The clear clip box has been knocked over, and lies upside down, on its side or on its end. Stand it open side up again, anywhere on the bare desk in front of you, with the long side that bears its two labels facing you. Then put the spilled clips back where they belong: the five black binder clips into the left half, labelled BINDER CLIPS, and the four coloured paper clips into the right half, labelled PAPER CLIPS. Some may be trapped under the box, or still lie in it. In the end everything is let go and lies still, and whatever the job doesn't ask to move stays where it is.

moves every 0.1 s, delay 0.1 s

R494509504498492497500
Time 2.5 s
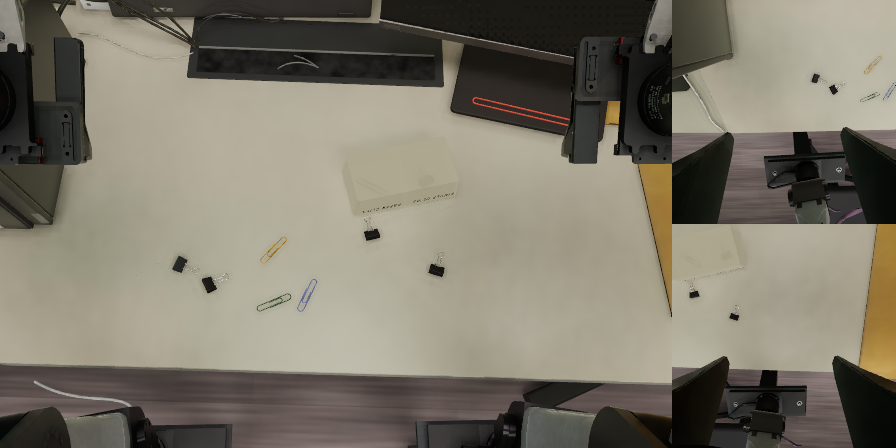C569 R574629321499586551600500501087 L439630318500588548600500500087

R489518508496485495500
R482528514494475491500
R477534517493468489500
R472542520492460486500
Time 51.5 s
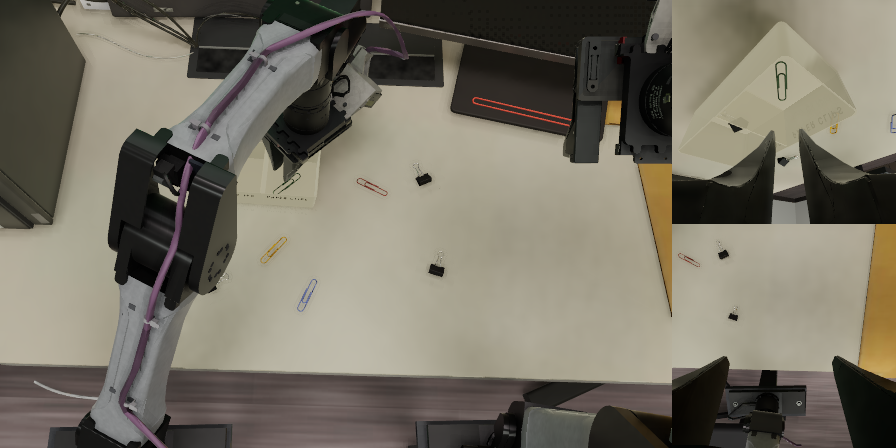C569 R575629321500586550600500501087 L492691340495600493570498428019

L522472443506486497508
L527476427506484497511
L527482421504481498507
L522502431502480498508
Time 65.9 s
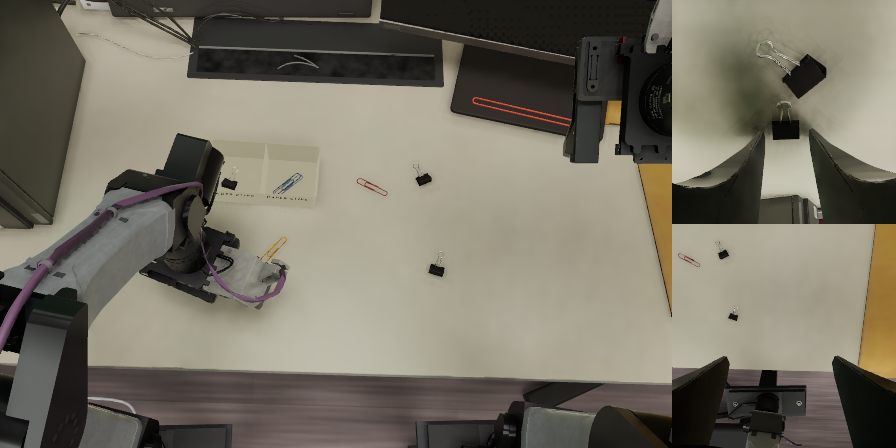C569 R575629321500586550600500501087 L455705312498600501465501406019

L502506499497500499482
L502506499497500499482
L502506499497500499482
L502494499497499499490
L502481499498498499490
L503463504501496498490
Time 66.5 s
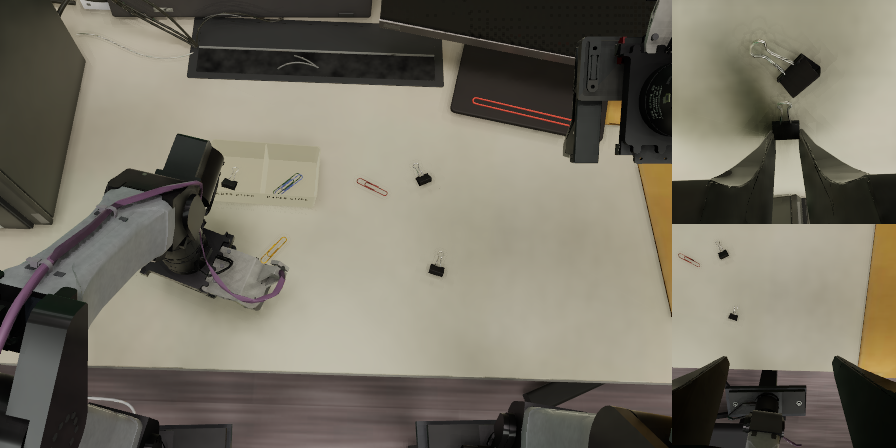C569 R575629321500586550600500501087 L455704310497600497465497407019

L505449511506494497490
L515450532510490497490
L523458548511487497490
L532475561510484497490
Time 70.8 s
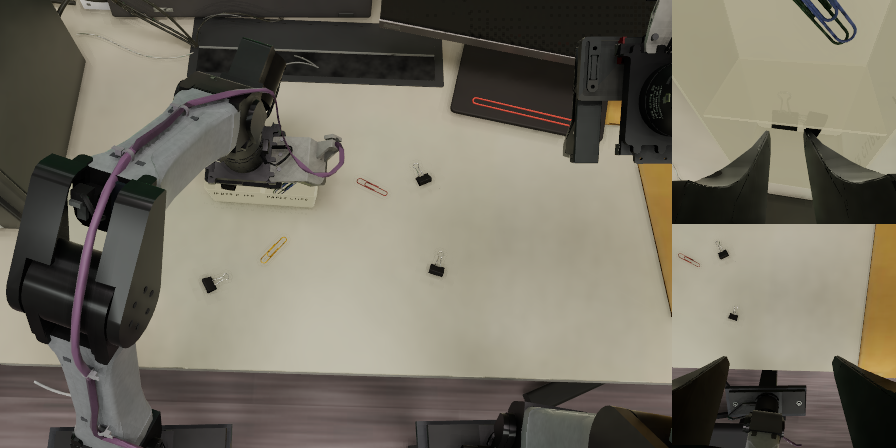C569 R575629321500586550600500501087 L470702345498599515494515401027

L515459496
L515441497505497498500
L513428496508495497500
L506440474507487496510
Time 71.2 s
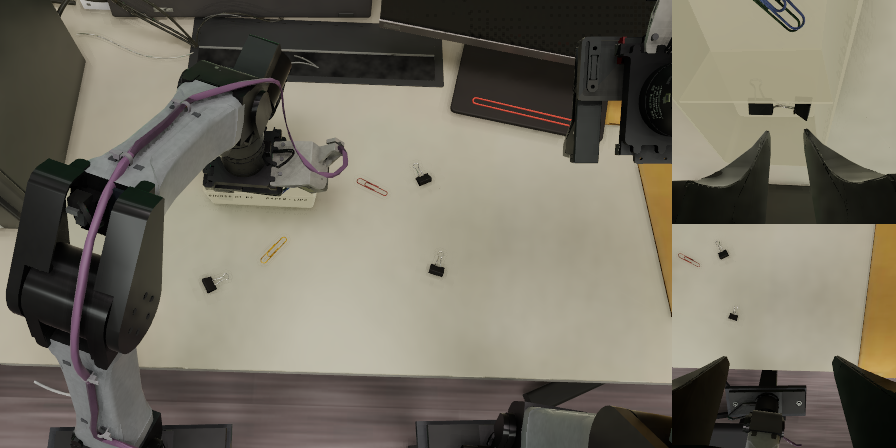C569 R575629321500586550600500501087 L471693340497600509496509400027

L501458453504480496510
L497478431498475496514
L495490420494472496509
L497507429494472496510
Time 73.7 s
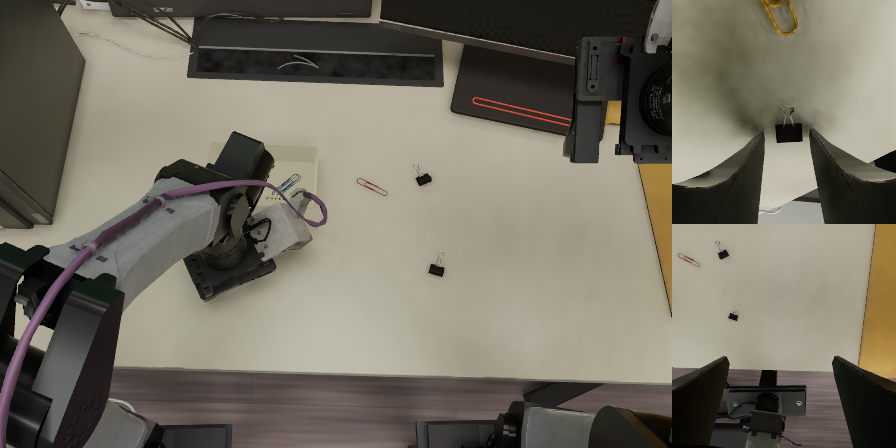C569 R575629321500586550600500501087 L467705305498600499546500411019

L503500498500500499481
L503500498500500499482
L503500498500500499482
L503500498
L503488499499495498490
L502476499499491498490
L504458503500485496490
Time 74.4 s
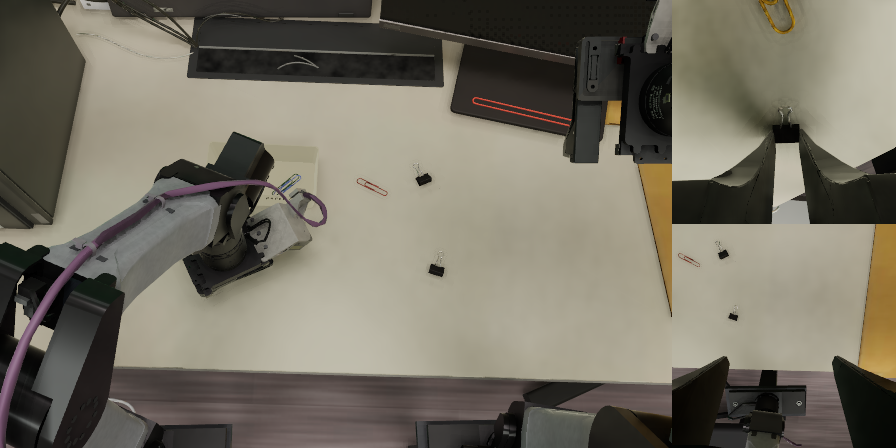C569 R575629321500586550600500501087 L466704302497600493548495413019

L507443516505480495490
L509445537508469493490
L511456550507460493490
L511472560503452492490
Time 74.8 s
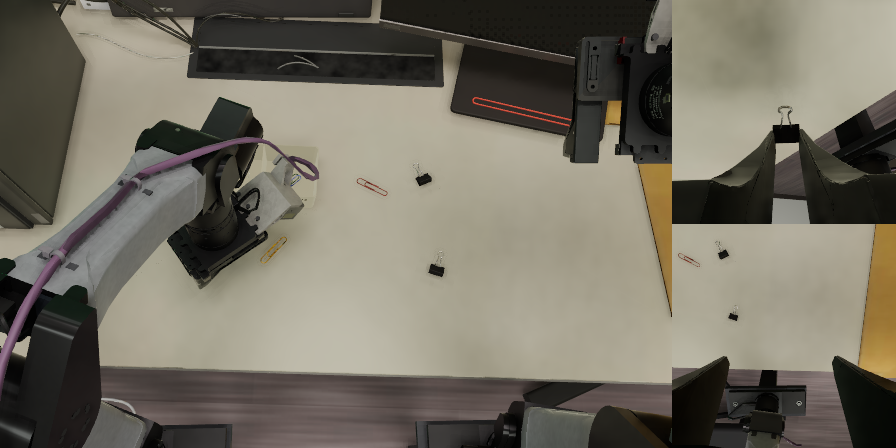C569 R575629321500586550600500501087 L468688309503600496569495428019

L511486561499448492490
L511491563497445492490
L512489564497444492490
L513493563498446492490
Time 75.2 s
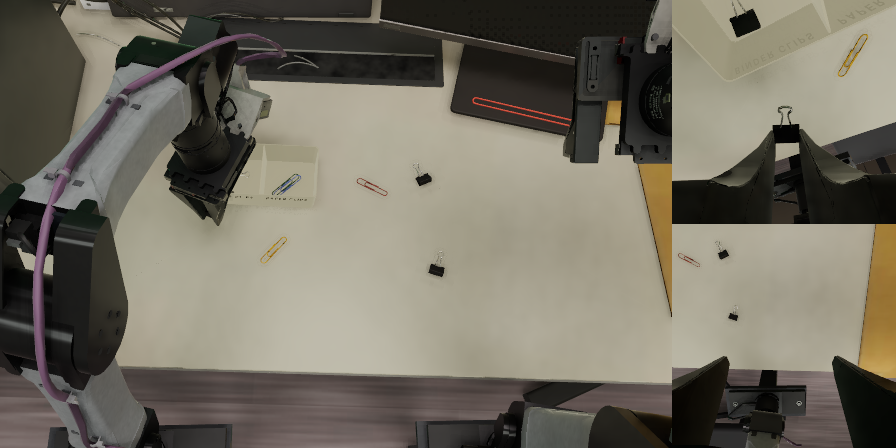C569 R575629321500586550600500501087 L472686332513599497597487481019

L512498561499447492490
L510516540498462494490
L507531521498475496490
L507534505499487498490
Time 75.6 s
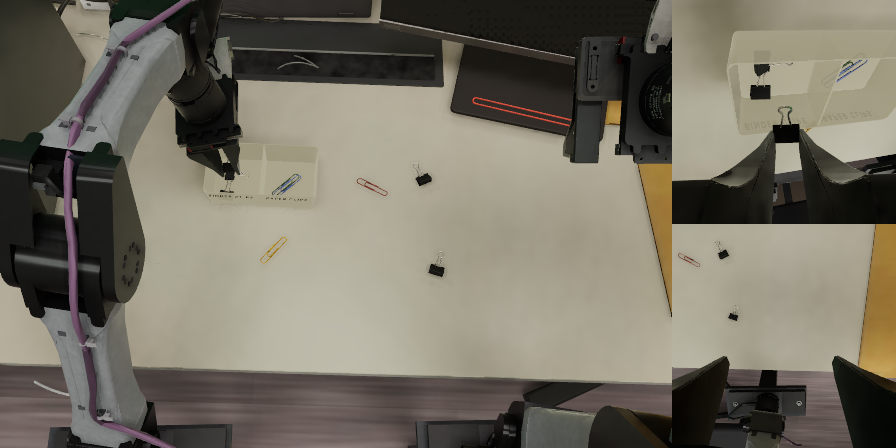C569 R575629321500586550600500501087 L475691344519598503597481515019

L506535491497493499490
L505527488497496500490
L505519490498498500490
L504509495
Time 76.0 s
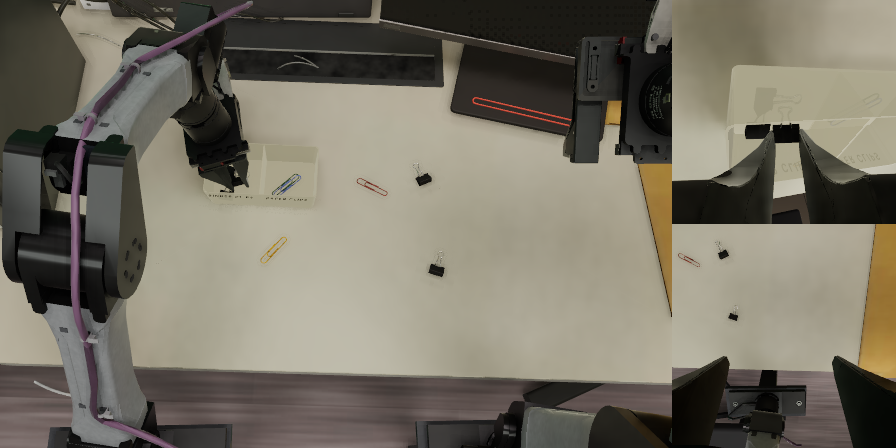C569 R575629321500586550600500501087 L475702341519598502596481522019

L503503498
L503499500
L502499501
L502499501
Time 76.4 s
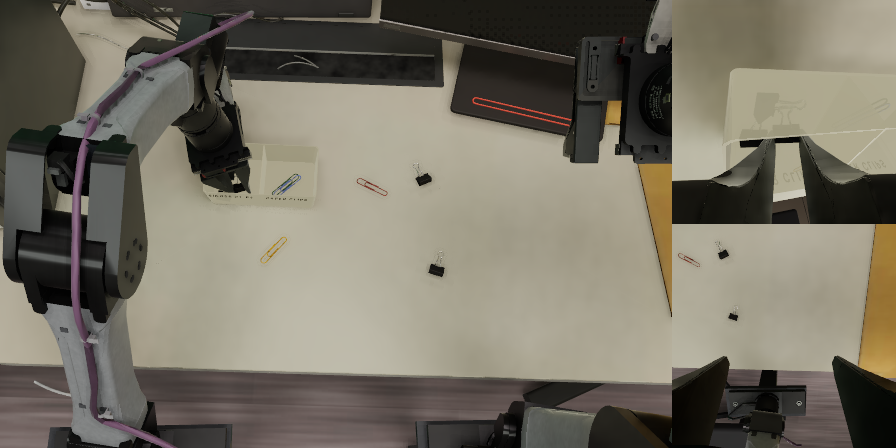C569 R575629321500586550600500501087 L476703340520598502595481523019

L502499501
L502499501
L502499501
L502499501
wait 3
L499499501
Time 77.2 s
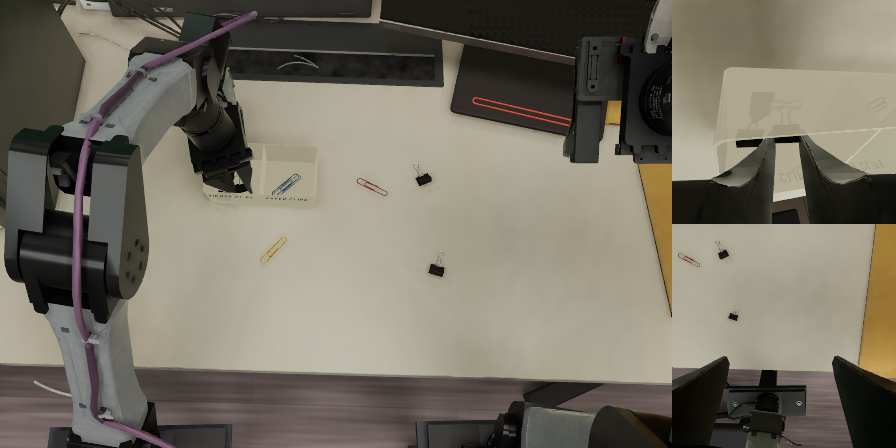C569 R575629321500586550600500501087 L476703340519598502596481522019

L499499501
L499499501
L499499501
hold
L499499501
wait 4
R495511498497502501494 L499498501500500500514
R490523496494503501494 L500498501500500500508
R483538493491506502486 L500490501500500500506
R480543490490509502489 L500482501
R476550487487512502480 L500469503
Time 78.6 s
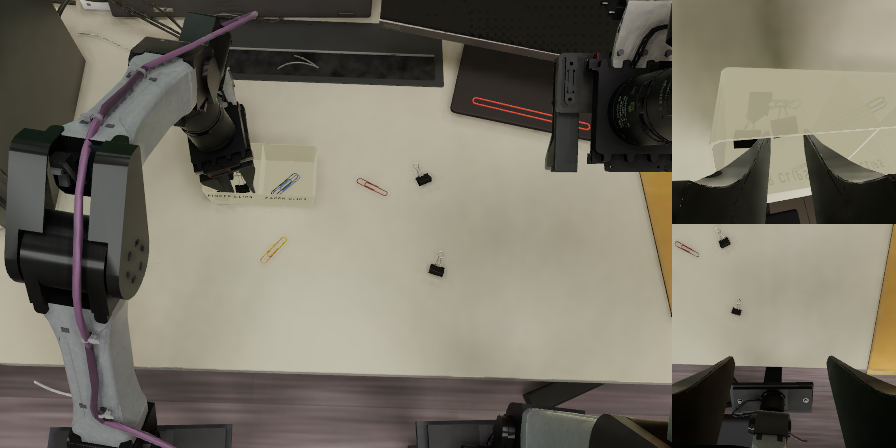C569 R570641320499591541600501499072 L476702339519598500596481522027

R474556486486514501486 L500458507503500500500
R472563485484516501485 L499445508505500500500
R471566485483517501492 L497436507508500500500
R471569485482518502495 L485429500513502502500
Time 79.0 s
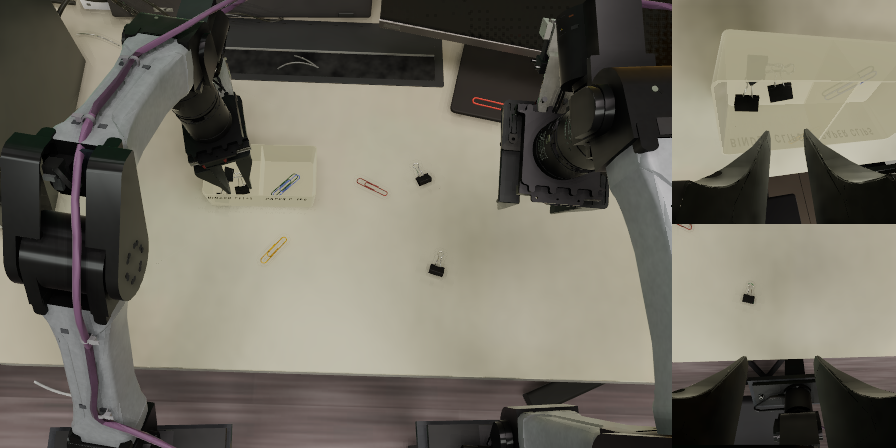C569 R560661316501597525599502489051 L476691339518598497596483523027

R470572486481519502500 L473426492517504505500
R471571485481518501500 L463426484520506507500
R472568486482516501500 L453428480521506509500
R479562488487513501500 L449434473519507511500
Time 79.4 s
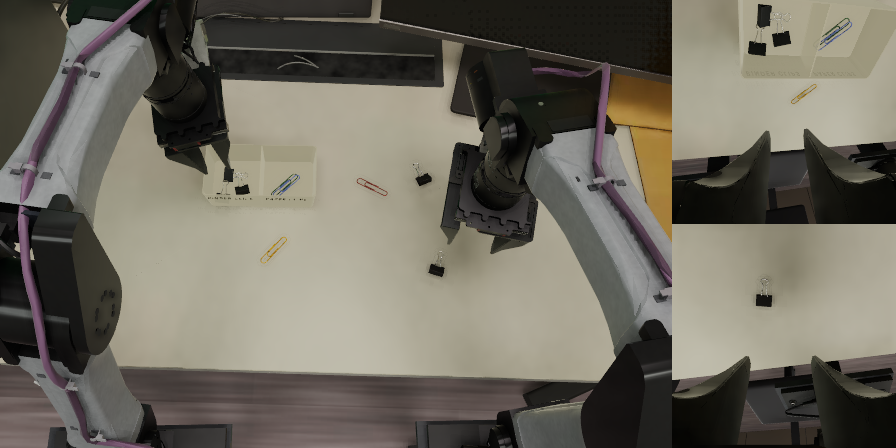C569 R550685313502600506597499475051 L468667335515598516597482517027

R486557489491510502500 L450440469516508512500
R492546491494507502500 L453446469514509512500
R495539491495504501500 L455448472514509511500
R497530492497502501500 L459449478514508510500
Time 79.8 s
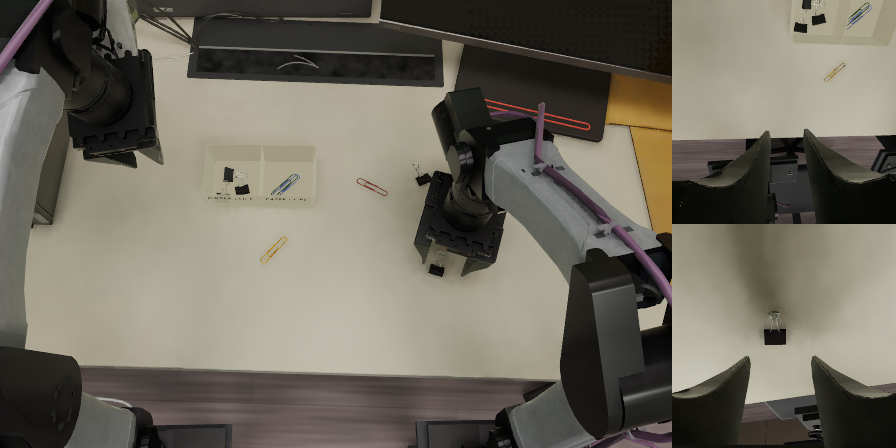C569 R547702312502600501595499467051 L453649325507595530599490510027

R497524492497501501500 L463449481515508510500
R498515493497501501500 L470456484513508509500
R498509494497501501500 L475462485511507508500
R498507494497501500500 L481471488508506506500
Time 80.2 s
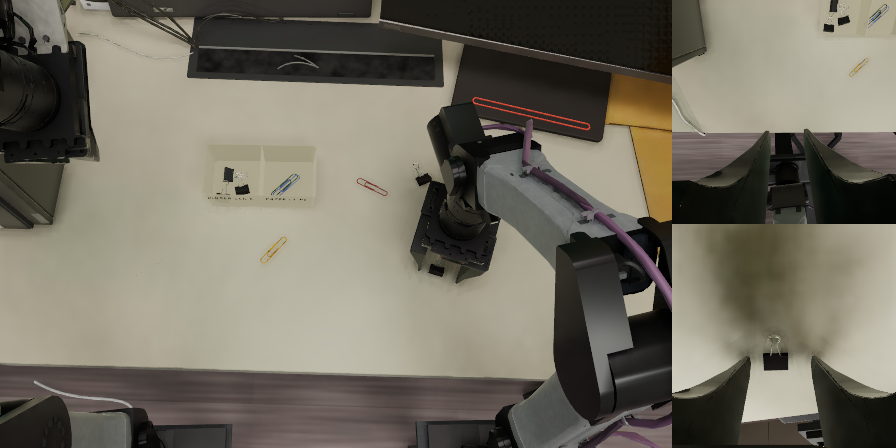C569 R547706312501600501594499467050 L443636320501590543600496505027

R498507493497501500500 L485476490506505505500
R498507494497501500500 L491483493505504503500
R498508493497501500500 L495488496504504502500
R498507494497501500500 L498491497503503501500
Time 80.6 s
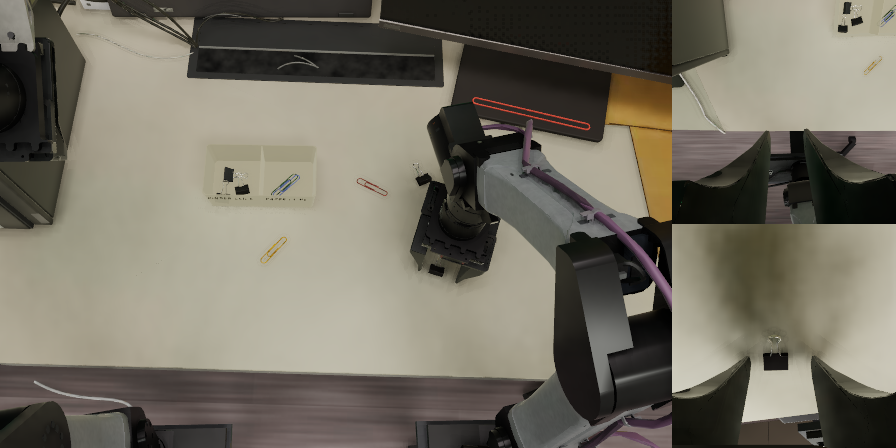C569 R547706312501600501594499467050 L439632319499589545600500502027

R498507494497501500500 L499491497503502500500
R498507494497501501500 L499491497503502500500
R498508493497501501500 L499491497503502500500
R498508493497501500500 L499491497503502500500
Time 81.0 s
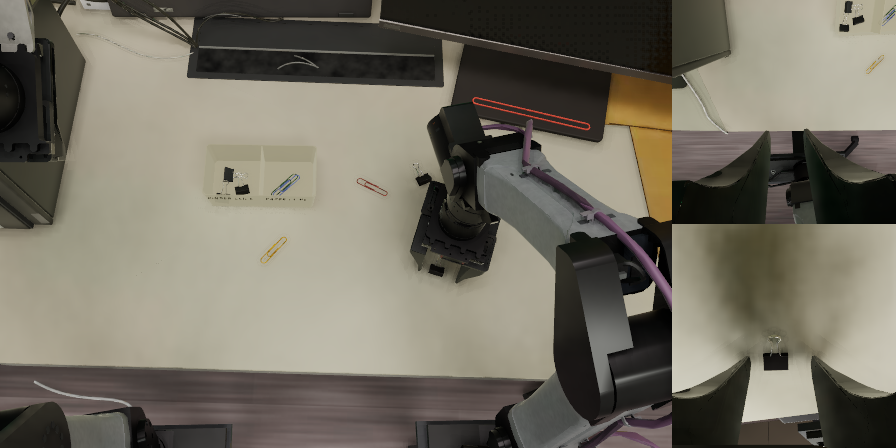C569 R547706312501600501594499467050 L439632319499589545600501501027

R498507493497501500500 L499491497503501500500
R498507494497501500500 L499491497503501500500
R498507494497501500500 L500493497
R498507494497501500500 L500494497
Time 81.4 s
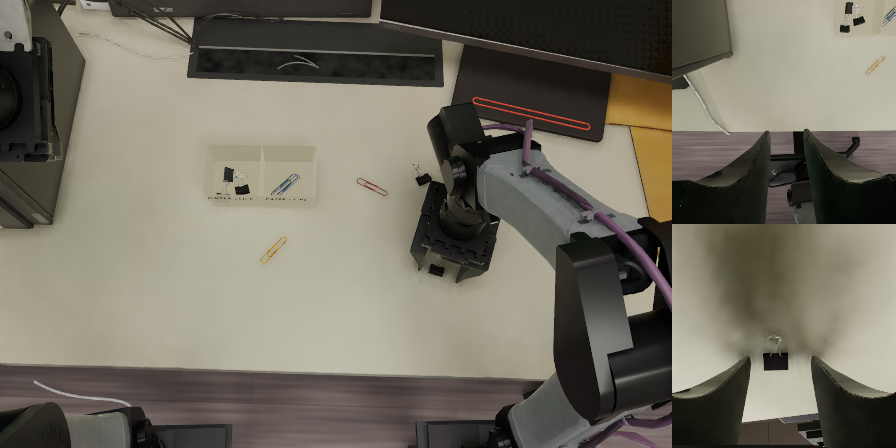C569 R547706312501600501594499467050 L439631319499589546600501501027

R498507494497501501500 L500494497
R498507494497501501500 L500494497
R498507494497501500500 L500494498
R498507494497501500500 L501494498
R498508494497501500500 L501497499
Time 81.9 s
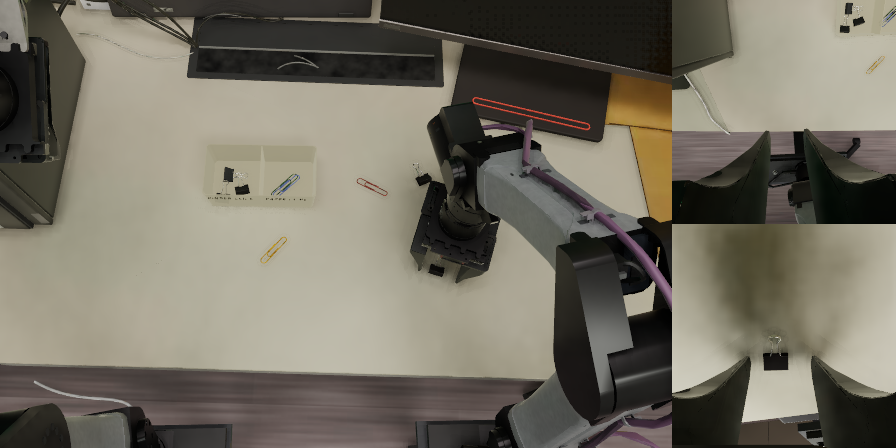C569 R547706312501600501594499467050 L439630318499588547600501501027

R498508494497501500500
R498507494497501500500
R498507493497501500500
R498506494497501501485
R498504494497501501485
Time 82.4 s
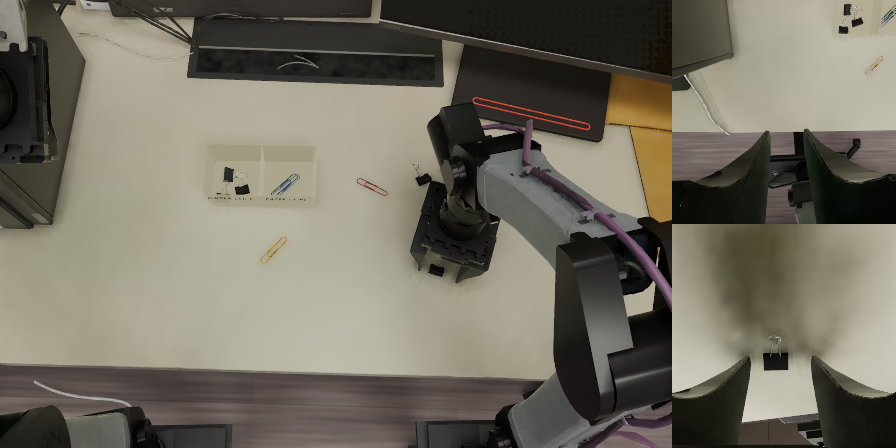C569 R547706312501600500594499467040 L439630318499588548600501500027

R498504494497501500460
R499504494497501500464
R499504494497501500482
R499504494497500500483
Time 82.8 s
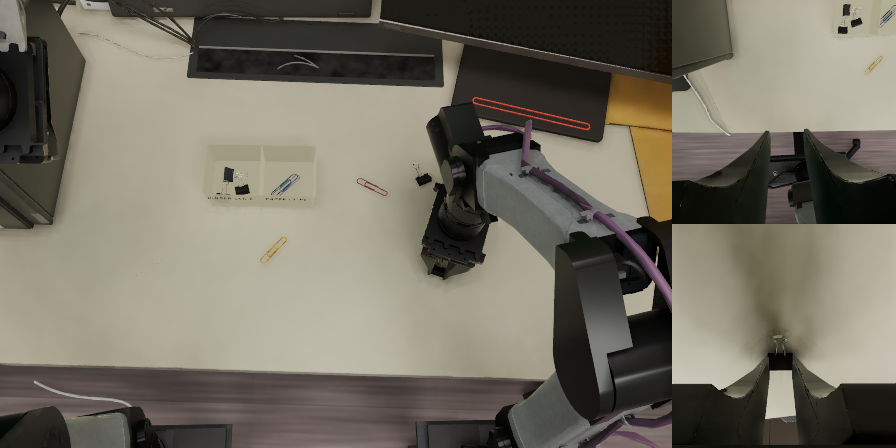C569 R547706311501600499594499466018 L439630318499588548600501500027

R499504494497500500483
R499504494497500500483
R499491495
R499478495
R497459501
R495444511505500502490
R479439521511495503490
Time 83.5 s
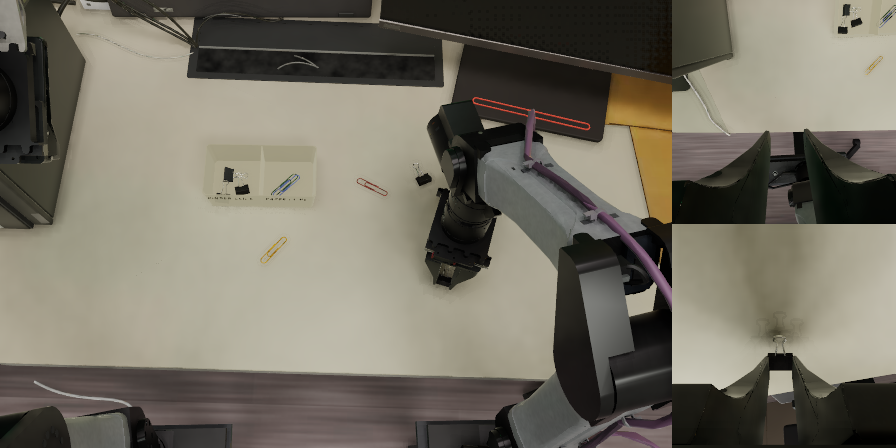C569 R547695308503600492594495468018 L439630318499588548600501500027

R465441527514489503490
R445462532515479502490
R435481535516474500490
R430497535515471497490
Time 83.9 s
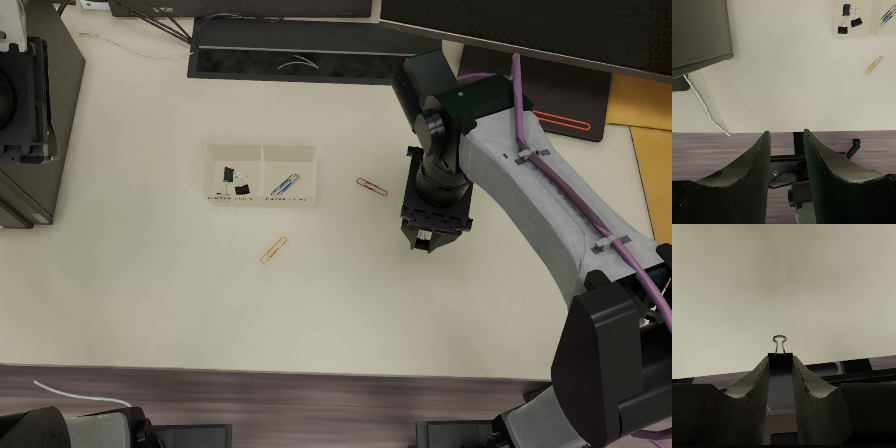C569 R531683317500600506599501486018 L439630318499588548600501500027

R430503536515469496490
R430501538517468496490
R430498540518468496490
R430498540518467496490
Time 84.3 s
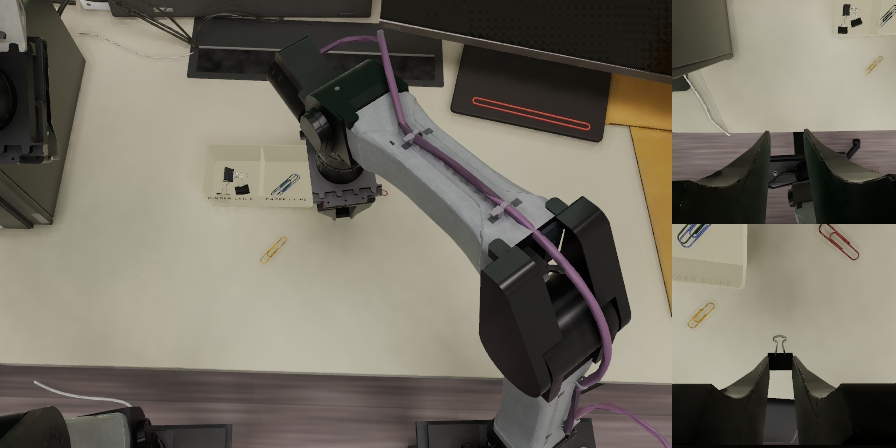C569 R506685328498598521598498521018 L439630318499588548600501500027

R430498541518467496490
R432501539517467495490
R434503538517467495490
R454519528509474492490
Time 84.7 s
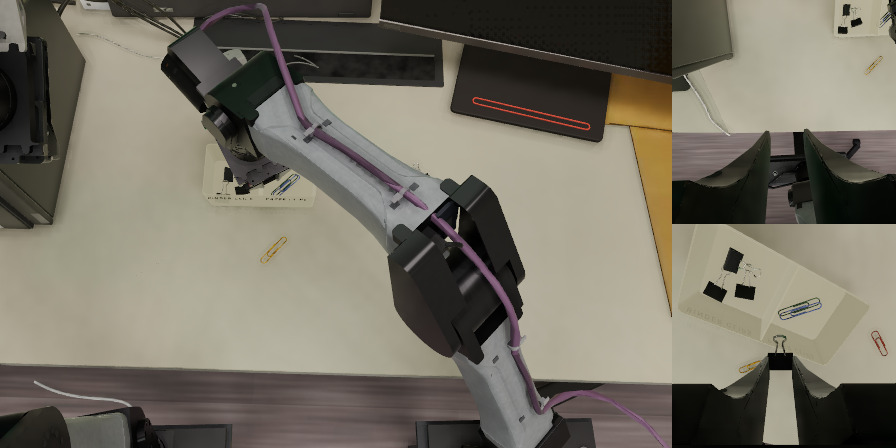C569 R479687342490593535583488555018 L439630318499588548600501500027

R474534520502482489490
R496541513499490490490
R505540512499495493490
R508527510500497496490
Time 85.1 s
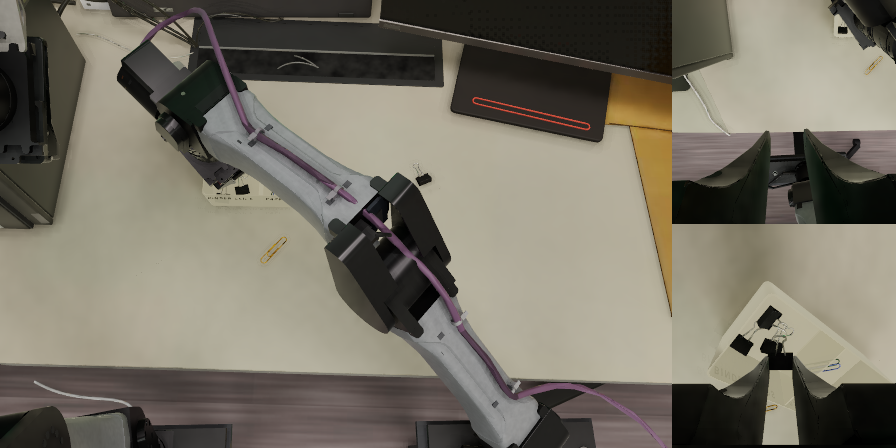C569 R474699345493594533575483564019 L439630318499588548600501500027

R510522508500499497490
R510518506500499497490
R510513505500500497490
R509508504
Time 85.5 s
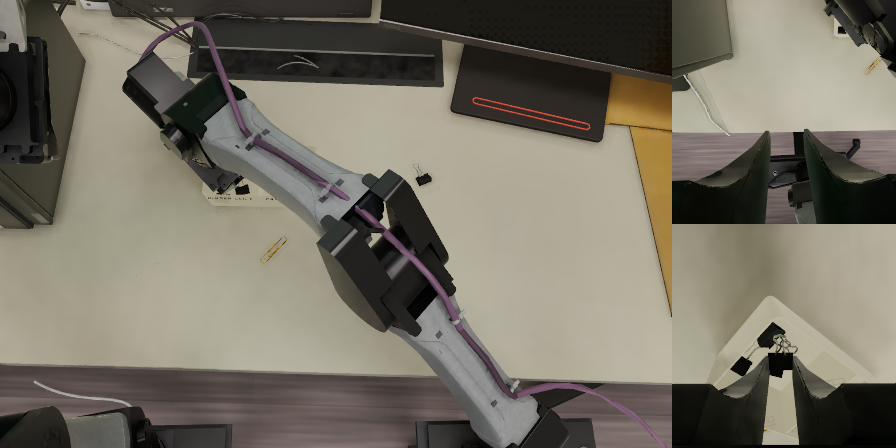C569 R474703346493594533574483565019 L439630318499588548600501500027

R509508503499500497490
R509507503499500497490
R509507503499500497490
R509507503
R509507503
R509507503
R508507503
R507507501
